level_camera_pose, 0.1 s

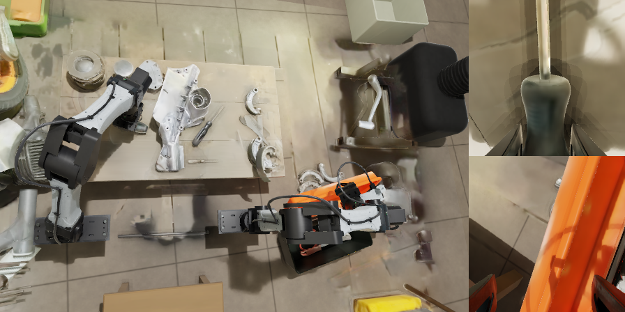R 617 899 76, 22 86 47, 54 29 -79, 70. L -118 1012 309, -7 99 -8, 25 9 96, 34. Camera 1278, 24 95 20, 97 -24 0
R654725269522586547554529421070 L470753327493599492525509596034

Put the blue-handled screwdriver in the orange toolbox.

R652722285522578558556539427070 L468734332496600502527499596000
